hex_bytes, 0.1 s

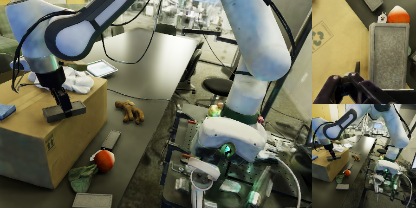R -262 401 537, 15 98 10, 66 -2 -75, 76. Camera 678, 8 52 85, 99 -15 0

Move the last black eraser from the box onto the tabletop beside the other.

80080080080080080028B
